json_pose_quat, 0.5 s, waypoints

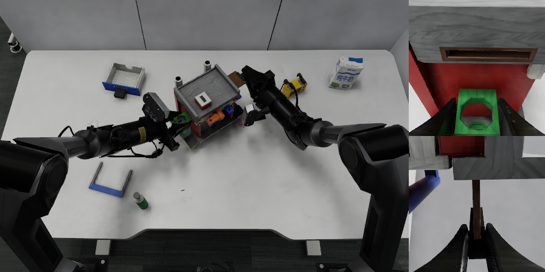R 499 -86 148, 79 61 0, -1 0 100, 14. L 383 83 94, 50 -71 -50, -81 -58 1, 32. Camera -14 16 840, 43 1 -90, 2 -100 0
{"right": {"position": [0.499, -0.086, 0.148], "rotation": [0.316, 0.311, 0.634, 0.634], "gripper": 0.014}, "left": {"position": [0.383, 0.083, 0.094], "rotation": [0.233, 0.769, -0.395, 0.445], "gripper": 0.032}}

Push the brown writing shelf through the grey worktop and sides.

{"right": {"position": [0.489, -0.073, 0.147], "rotation": [0.317, 0.315, 0.631, 0.634], "gripper": 0.000}, "left": {"gripper": 0.000}}
